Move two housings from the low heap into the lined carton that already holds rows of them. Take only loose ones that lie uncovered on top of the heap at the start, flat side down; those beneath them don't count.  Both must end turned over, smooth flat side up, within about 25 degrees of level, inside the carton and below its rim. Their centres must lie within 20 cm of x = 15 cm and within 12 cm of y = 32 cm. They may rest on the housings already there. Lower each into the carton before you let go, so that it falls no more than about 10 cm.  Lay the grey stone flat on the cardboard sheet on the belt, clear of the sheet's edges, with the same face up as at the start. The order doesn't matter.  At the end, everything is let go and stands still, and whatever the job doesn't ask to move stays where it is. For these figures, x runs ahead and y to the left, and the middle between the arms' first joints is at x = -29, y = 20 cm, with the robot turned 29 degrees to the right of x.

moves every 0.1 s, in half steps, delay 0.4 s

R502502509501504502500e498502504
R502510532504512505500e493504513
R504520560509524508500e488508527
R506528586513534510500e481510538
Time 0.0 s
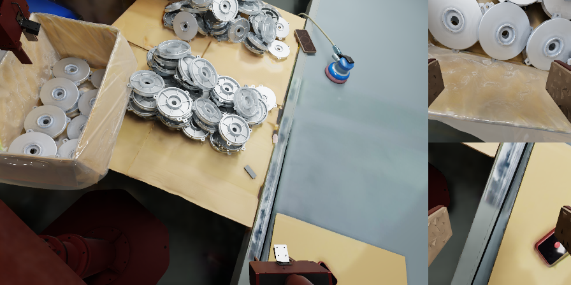C563 R566651241517596521598483501074e558639187 L400638369500600498514498401074e356621368

R508538605514540512500e475512550
R507546619514546512500e469512557
R506552625513548507500e468508563
R504558626512548503500e464506564
R501556621513546497500e462504562
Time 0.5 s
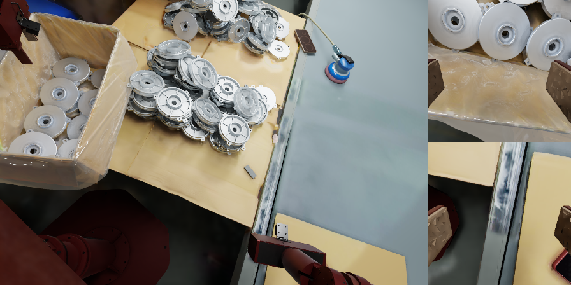C563 R568657260516595526596491474074e554641195 L400638369500600498514498401074e356621368

R499556612512540496500e463500559
R497548601512534493500e463498554
R494542586511528489500e466498547
R492532572510520490500e471496538
R494522551507512492500e478496527
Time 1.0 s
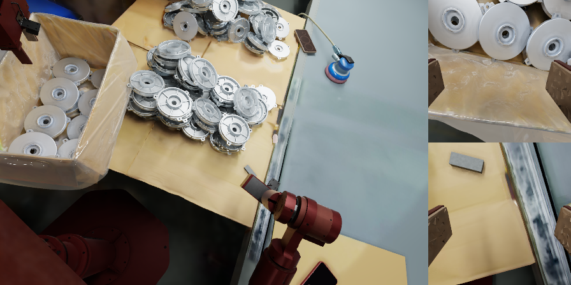C563 R569672293527592529575499433074e545642211 L400638369500600498514498401074e356621368

R495512529505506494500e487498515
R498506507e495500504
hold
R500504497
R502504499
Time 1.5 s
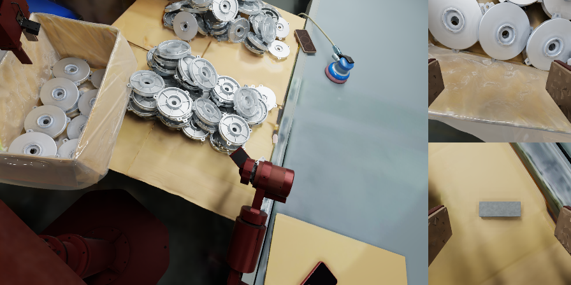C563 R568678310540586531562500421074e538641220 L400638369500600498514498401074e356621368

R500504497
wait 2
R503512500
R506524501
R507528499498498501500
R506528501
R506526501
R504522499500498500500
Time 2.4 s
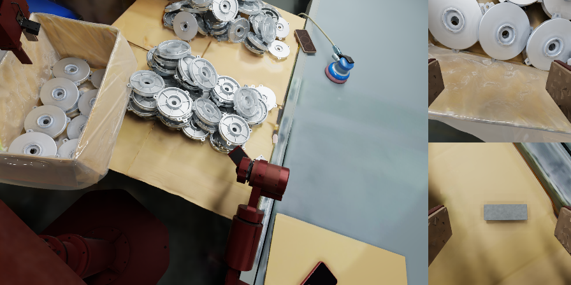C563 R568681311540586532562500421074e538642220 L400638369500600498514498401074e356621368

R507520502
R511522507
R506514505
R502510503
R506514505
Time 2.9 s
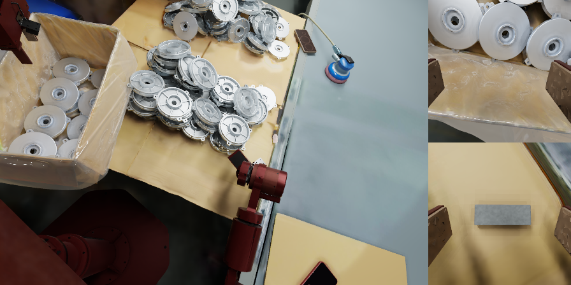C563 R570687311539586532563500422074e537643219 L400638369500600498514498401074e356621368

R505512504
R502508503
R502506503
R503504500
R502502499500500500460
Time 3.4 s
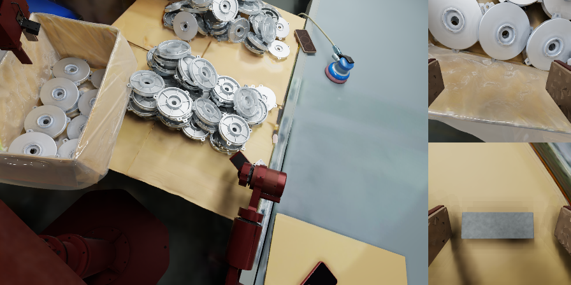C563 R572691312540586531563499422074e538643219 L400638369500600498514498401074e356621368

R500502500500500500460
R500500500500500500460
R500500500500500500460
R500500500500500500460
R500470500
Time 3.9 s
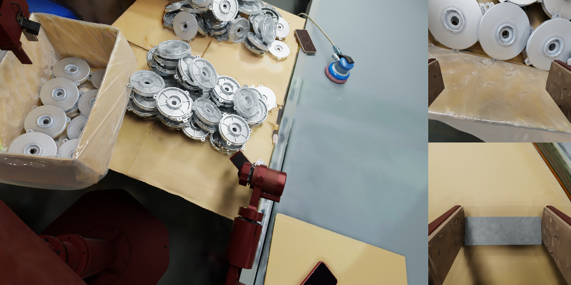C563 R573692313540586532563500422051e538642220 L400638369500600498514498401074e356621368

R500436500
R511436484
R518446468
R521448461
R522448460
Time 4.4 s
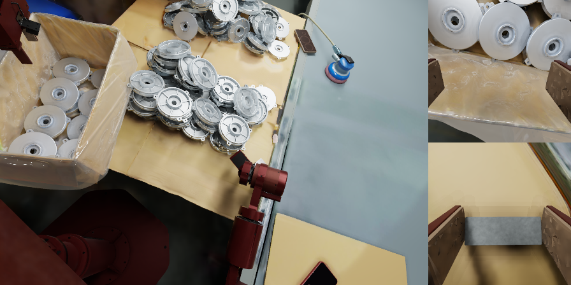C563 R572686313539586531563500422051e539642219 L400638369500600498514498401074e356621368

R513470477
R504496495
hold
hold
R516508478501502502490e506508478
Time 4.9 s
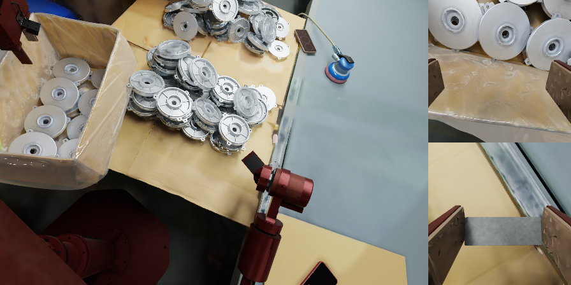C563 R577673304540586531563499422051e544641216 L400638369500600498514498401074e356621368

R551530419502510506490e519522427
R591546350501518507490e529528368
R613540300500522503490e534520329
R609522286498520497490e528504318
R587500316495514494490e520488343
R553494383496506495490e511484400
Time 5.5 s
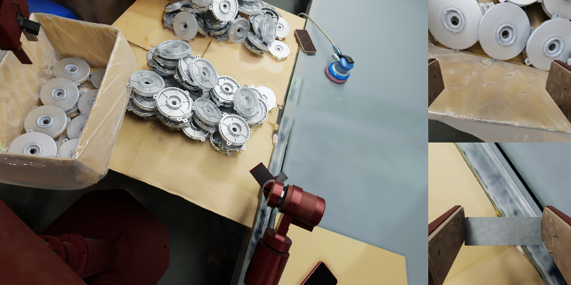C563 R587678288538587530557503418051e547643202 L400638369500600498514498401074e356621368

R520498454e504492459
R503500490
hold
hold
hold
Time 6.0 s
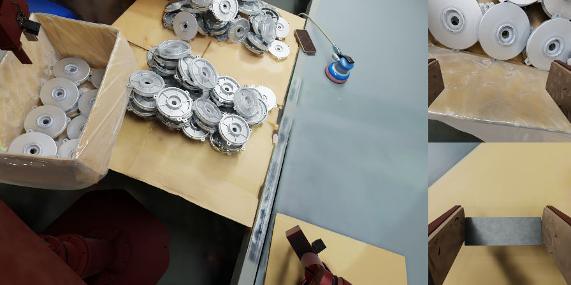C563 R606680250544587524548500413051e553643170 L400638369500600498514498401074e356621368

R500512500
R500524500
R500522500
R500516500
R500514500
R500510500
R500508500
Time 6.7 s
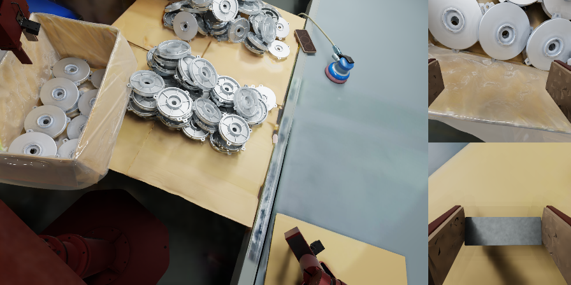C563 R606682251544586525549500413051e552643169 L400638369500600498514498401074e356621368

R500504500500502500523
R500502500500502500523
R500500500500500500513
hold
hold
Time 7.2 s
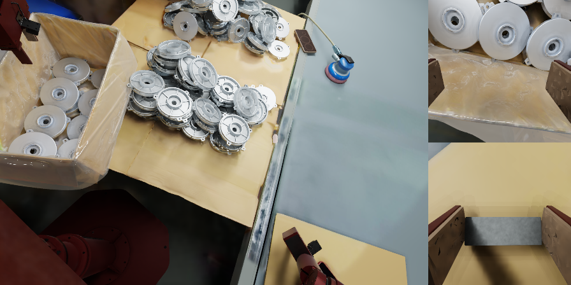C563 R606685251544586525548500413060e551644169 L400638369500600498514498401074e356621368

hold
R500456500
R500412500
R501394502500500500492
R500390500500500500492
R502436499
R503484500
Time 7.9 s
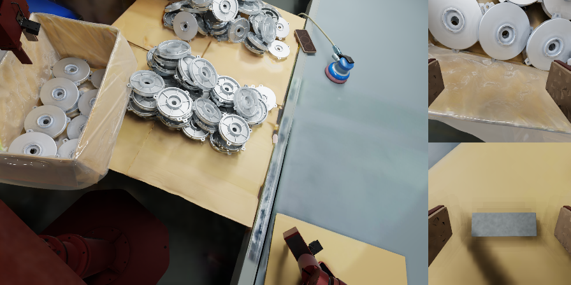C563 R605676251544587524548500412074e553643171 L400638369500600498514498401074e356621368

hold
hold
R488504524501492502500e495504514
R463512589506476505500e487514551
R428512668515458509500e474518596
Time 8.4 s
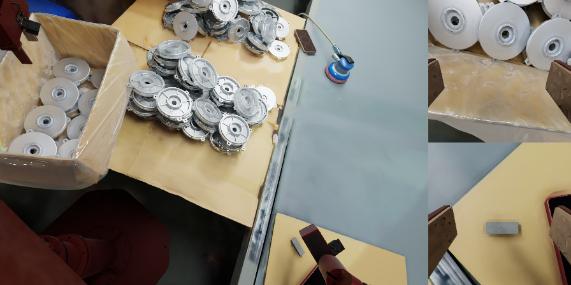C563 R606662251544586525548501412066e558640179 L400638369500600498514498401074e356621368

R388502724521444507500e461516632
R353484751524436504500e447504650
R328462748524434502500e440490654
R322446720523438497500e437478638
R344450664519450495500e446476606
R400464596512470496500e465482563
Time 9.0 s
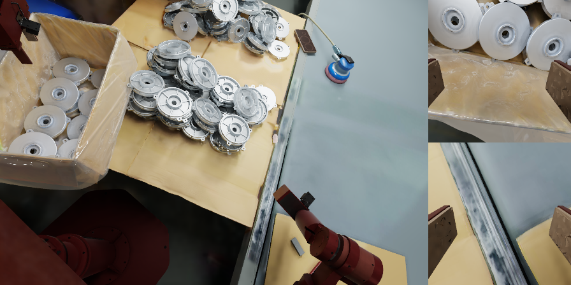C563 R583663296524583550580513441066e551641200 L400638369500600498514498401074e356621368

R461484535504490499500e486492524
R492496506
hold
hold
hold
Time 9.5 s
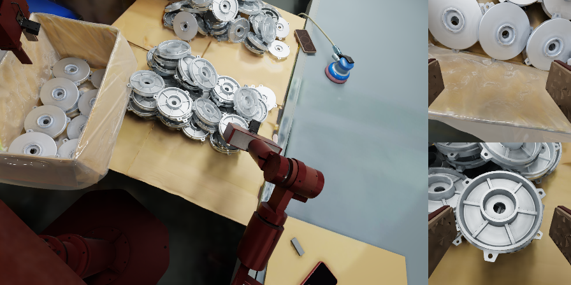C563 R550653333504574567596516477066e540638225 L400638369500600498514498401074e356621368

R501510507497500500500
R501520514496500501495
R501520517496498501495 Le471478515
R499520518 Le462470519
R499520518497500500500
R498520517496500501500
R500514513 Le469470516
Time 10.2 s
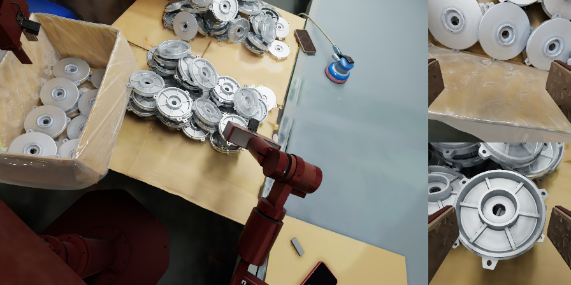C563 R551657335504577564596516476062e539637227 L400639368500600498514498401074e355620368

R500516510 Le464464518
R499520511
R499520511
R499518508
R498514507 Le476476511
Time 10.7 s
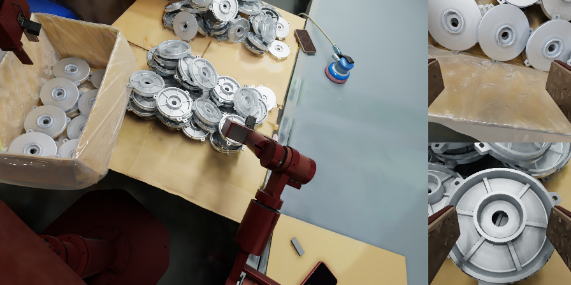C563 R551662339503578563596516476062e538635229 L400638369500600498514498401074e351616371

R498510507 Le477476510
R499508506
R500508503
R500504500500500500460e489500506
R500500500500500500460e489500506
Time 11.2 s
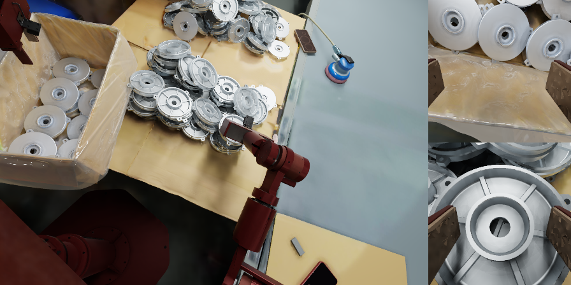C563 R551666342503578563596516476062e537635230 L400639369500600498514498401074e348613372

R498500501498500501460
R498500501500500500460
R498500501500500500460
R505466494 L503474498500500500483
R510428490 L505448494500500500483
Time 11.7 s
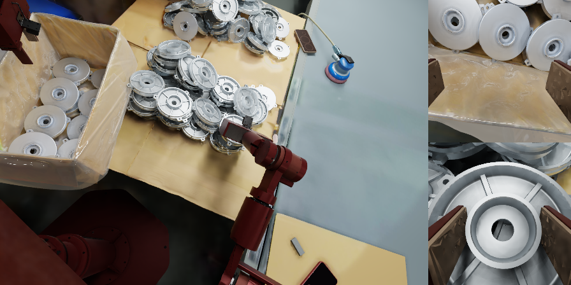C563 R551667342503578563596516476048e536635231 L400639369500600498514498401074e347612373

R486410485 L514440492500500500495e525446526
R458404482 L522438493e527438528
R451404482 L529438492
R451404482 L537438489
R451404482 L546440487
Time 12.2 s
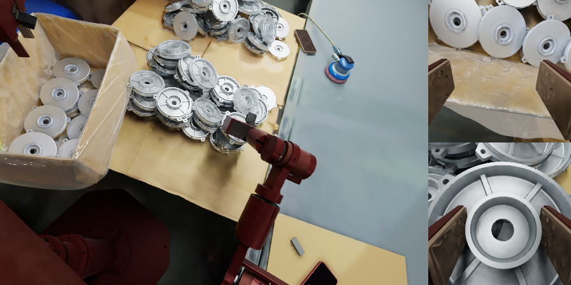C563 R551655339503579562596515475048e537632234 L402630367500600498514498401059e352606375

R451404482e474464545 L553438487e547426514
R473444491e477480528 L531464491e517448509
R492486499 L507490499
hold
hold
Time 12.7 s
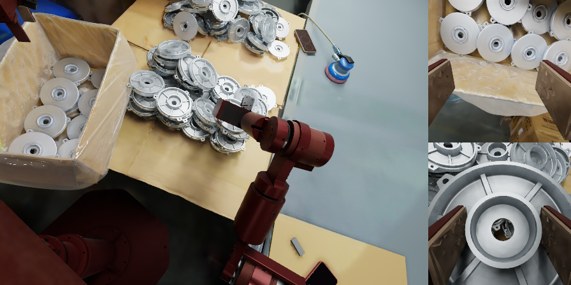C563 R537629334503579562596516476048e536626240 L412614364500600498514498401058e362593380

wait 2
R493504501500500503490e497502500
R471516502499498516490e489510496
R440528504499498534490e478518492
R410536502498500550490e470526488
R390536499496500564490e461534482
R377528495493502576490e451536480
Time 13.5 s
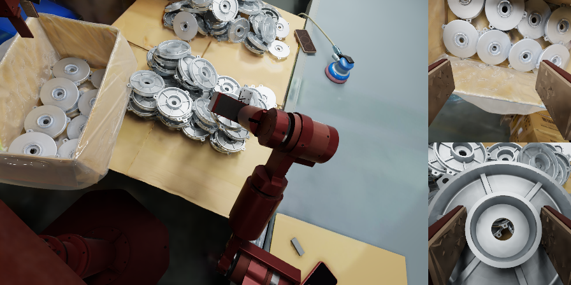C563 R534628334499578562595520476048e532626242 L413612364500600498514498401058e364588381

R370516490491504586490e446538476
R373500487487506591490e441538473
R385484486482508598490e438536470
R404468484480508602490e437534468
R429460484477510601490e436530466
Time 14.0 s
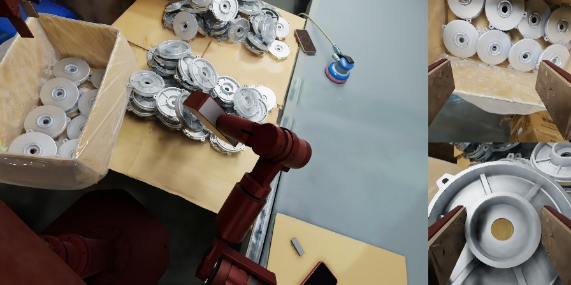C563 R504635334453565559564572472048e522633238 L413612364500600498514498401058e364588381

R455456487476510600490e437526465
R480458490477508594490e441520467
R501466492478508586490e447516471
R514474495479508574490e454512473
R519484495482506562490e463508478
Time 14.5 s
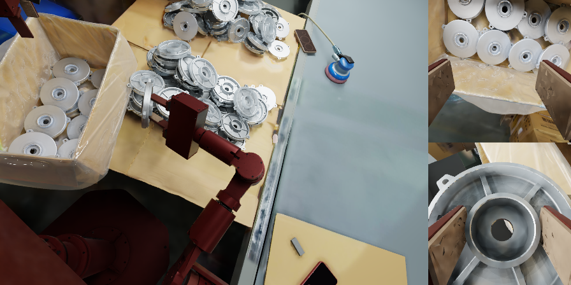C563 R481626330420511558478586453048e506642230 L413612364500600498514498401058e364588381

R519492495487504545490e473504485
R513498497494502525490e485502494
R504500499499500508490e494500499
hold
hold
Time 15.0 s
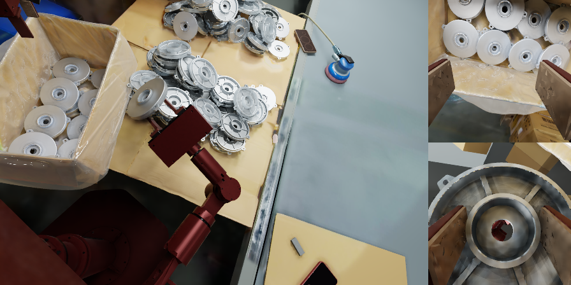C563 R484620329430472565430545444048e495645224 L413612364500600498514498401058e364588381

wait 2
L508502497500502497500e502500499
L530504489499502493500e507498499
L555506480497502487500e512496499
L581508470497506480500e517494499
L600508463498508474500e522494498
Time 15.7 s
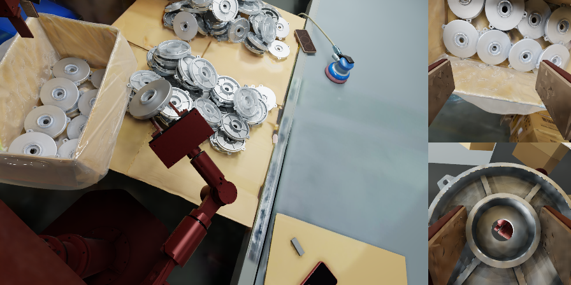C563 R484620329431469566428542444048e493645223 L414612363501600498513498401058e365587381

L614506454497508470500e525492496
L619502448497512467500e528492496
L623498443497514464500e529492495
L620494439497516464500e529492495
L610490437497518467500e529490492
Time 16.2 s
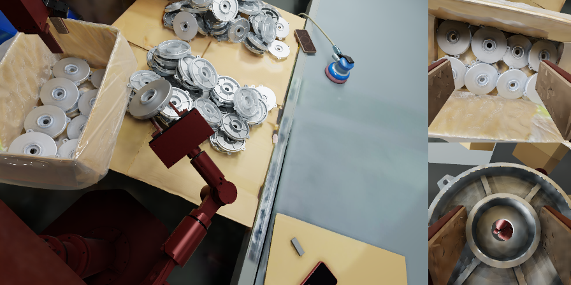C563 R484620329431469566428542444048e493645223 L437614355521598494508493401058e369586380

L599486438498516468500e528490493
L584484442498516471500e525492493
L565486450497514477500e521494494
L545490460499510483500e515496496
L526492478500506490500e510496497
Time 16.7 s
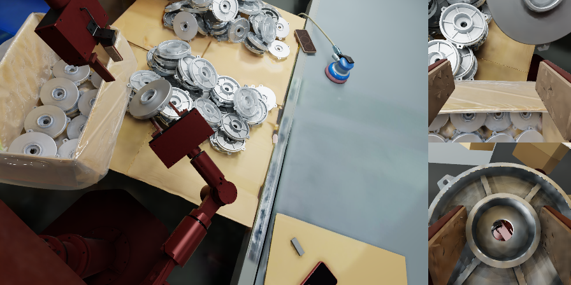C563 R484620329431469566428542444048e493645223 L468612339550586487490491401058e376584379

L509496493e504498499
hold
hold
hold
hold
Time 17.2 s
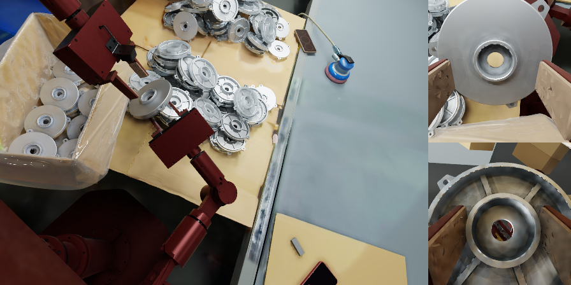C563 R484620329431469566428542444048e493645223 L478610330560578481481492402058e380583378

L504506499
L507512499501500502500
L507512499
L506510498500502503500
L506510498
L506510498
L504508499
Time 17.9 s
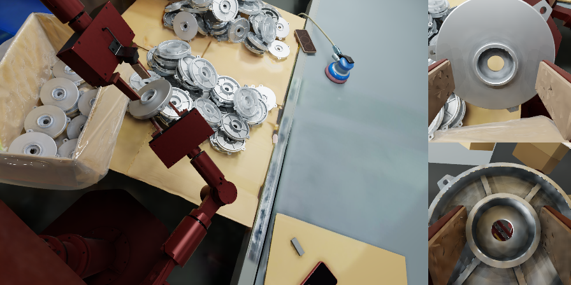C563 R484620329431469566428542444048e493645223 L480611330560578482481492402058e381583377

L504508499
L504506499
L504504499
L504506499e509512495
L502506499e509512495
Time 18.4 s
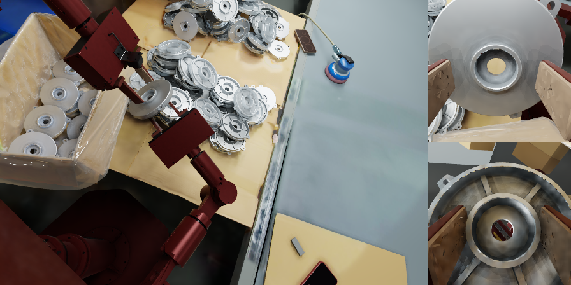C563 R484620329431469566428542444048e493645223 L481614330559579481480492402058e382584377

L502504499
L502504499
L502504499
L503504498
L504504499
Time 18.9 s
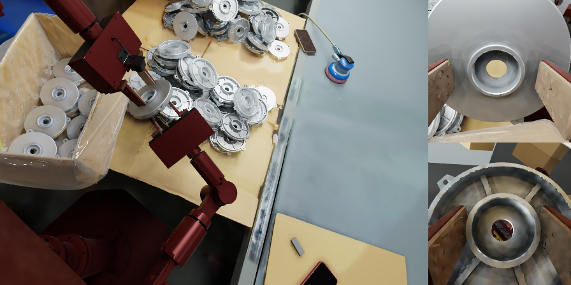C563 R484620329431469566428542444048e493645223 L482615329558579481480492402058e383586376

L503504500
L502504499
L502504499
L503504500
L504504499
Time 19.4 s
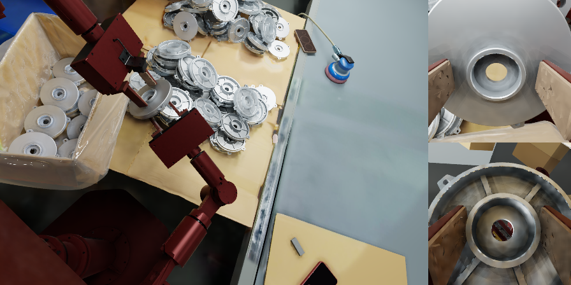C563 R484620329431469566428542444048e493645223 L483616329559579481480492402058e384586376

Le509510495
L500500500501500502460e506508495
L499500498500500503460
L500500500500500500460
L500502500500500500460
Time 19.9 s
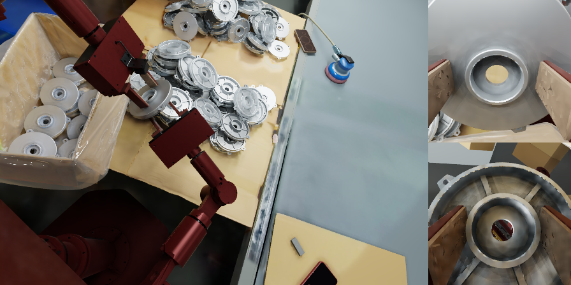C563 R485620329431469566428542445048e493645223 L484617329559579482480492402058e384587375

L500500500500500500460
hold
hold
hold
hold
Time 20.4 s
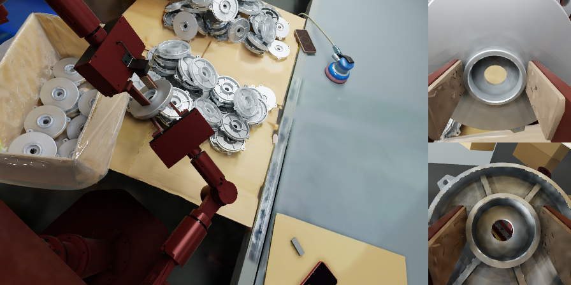C563 R485620329431469566428542445048e493645223 L484617329558579482480492402043e385588375

R500500500500500500515
R500500500500500500515
R500500500500500500508
hold
hold
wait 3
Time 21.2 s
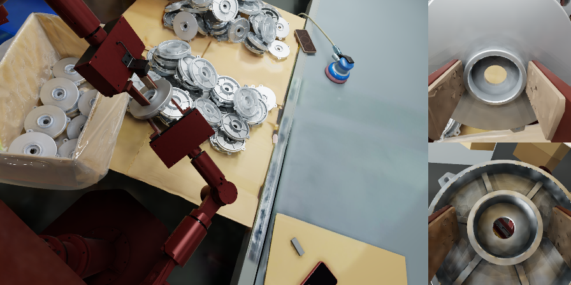C563 R485620329432469566428541445062e493645223 L484617329558579482480492402043e385587375

hold
hold
hold
L482472506
L466442511
L478462507
L494492502
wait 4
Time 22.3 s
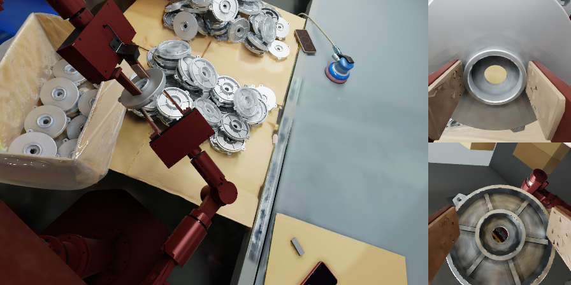C563 R485620329432469566428541445062e493645223 L479610330558579482480492402043e382584377

L492510519502498506490e497496502
L463534567510492520490e483492508
L423558619517484538490e467486513
L380566652519480551490e452482517
L346558658518482559490e445480517
L326540641510482561490e443480514
L330520610505484555490e446484512
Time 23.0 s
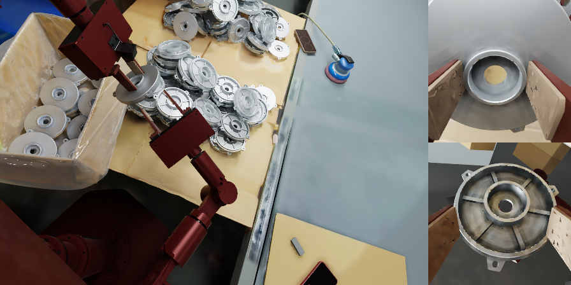C563 R485620329432469566428541445062e493645223 L471618344546588491486497401043e378583378

L361508578500490543490e458486508
L414500542498494527490e474492505
L467498513499496511490e493496501
L494500502
hold
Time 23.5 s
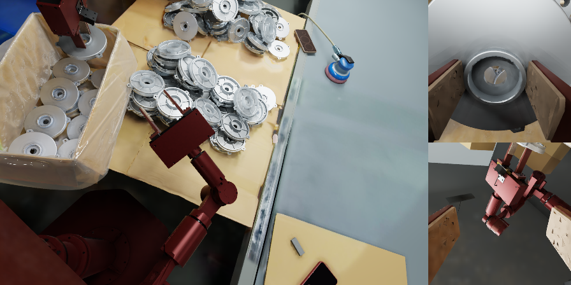C563 R485620329432469566428541445062e493645223 L429627377497600502500502400043e366579381

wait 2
L504518502e497506500
L514564505e499520498
L521616507500496500490e496538495
L515652503e495548494
L506660498500502500490e492550493
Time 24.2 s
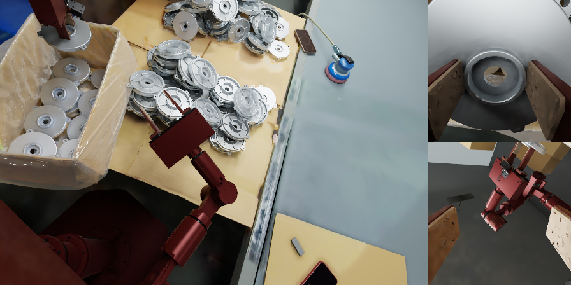C563 R485620329432469566428541445062e493645223 L425628379492600501502501400043e364580382

L496638495e492544493
L492588493e495530494
L495534496e499512498
L500508500
hold
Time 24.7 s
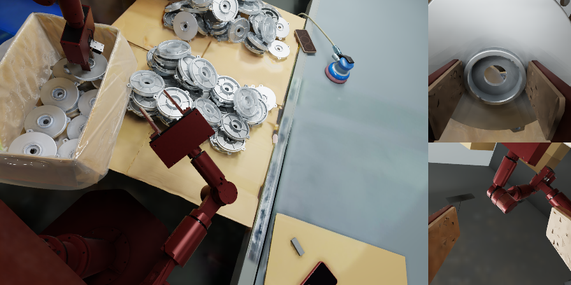C563 R485620329432469566428541445062e493645223 L428664380492600501502502400043e363588380

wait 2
L500512500
L500524500
L499522498
L499516498
L500514500
